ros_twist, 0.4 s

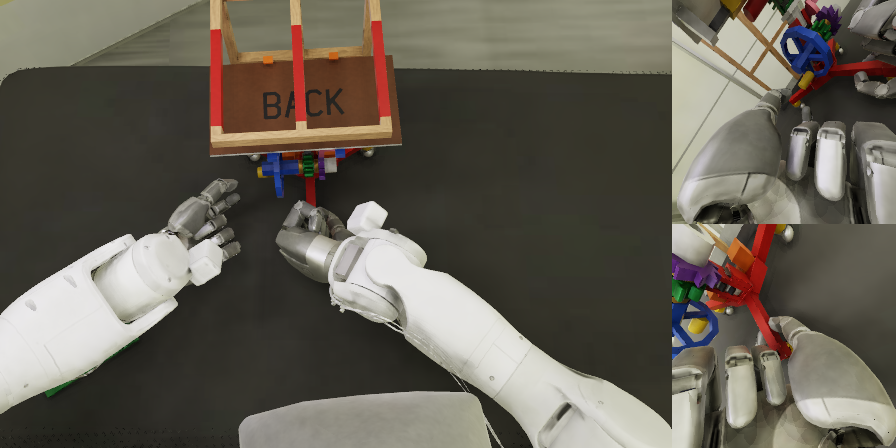R 516 80 40, 86 7 -50, 9 -100 2, 12, tips -45 -81 193, -43 -98 193, -28 -73 100, -8 -77 94, 10 -85 84. L 524 191 100, 73 -68 -10, -10 3 -99, 29, tips -50 73 194, -48 111 192, -28 77 99, -7 79 94, 11 85 83. Camera 170 35 1015, 32 1 -95, 2 -100 0

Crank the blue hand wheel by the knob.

right_twist: {linear: {x: 0.009, y: 0.005, z: 0.000}, angular: {x: 0.01, y: 0.02, z: -0.02}}
right_gripper: {position: 0.000}
right_thumb: {thumb_x: 0.000, thumb_y: 0.000, thumb_z: 0.000}
right_index: {index_x: 0.000, index_y: 0.000, index_z: 0.000}
right_middle: {middle_x: 0.000, middle_y: 0.000, middle_z: 0.000}
right_ring: {ring_x: 0.000, ring_y: 0.000, ring_z: 0.000}
right_little: {little_x: 0.000, little_y: 0.000, little_z: 0.000}
left_twist: {linear: {x: 0.011, y: -0.001, z: -0.012}, angular: {x: -0.07, y: 0.13, z: 0.06}}
left_gripper: {position: 0.032}
left_thumb: {thumb_x: 0.000, thumb_y: 0.000, thumb_z: 0.000}
left_index: {index_x: 0.000, index_y: 0.000, index_z: 0.000}
left_middle: {middle_x: 0.000, middle_y: 0.000, middle_z: 0.000}
left_ring: {ring_x: 0.000, ring_y: 0.000, ring_z: 0.000}
left_little: {little_x: 0.000, little_y: 0.000, little_z: 0.000}
